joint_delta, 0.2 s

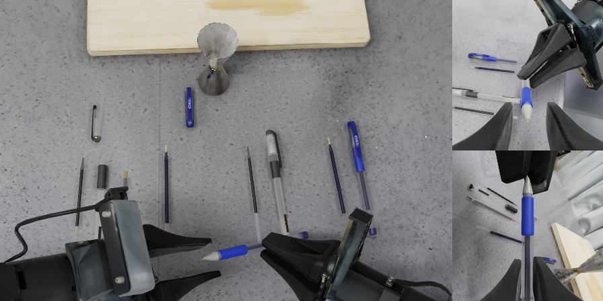R joints 13 66 -23 -72 -46 1, 240 -81 108, 51 81 -29, 67 -16 72, 9. L joints -30 77 -44 -85 43 105, 226 -6 138, 21 -89 -41, -97 -24 2, 25. Camera 154 5 718, 30 -6 -95, -2 -100 6

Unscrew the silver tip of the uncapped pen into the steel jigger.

R500500500500500500491 L495505502493489507501
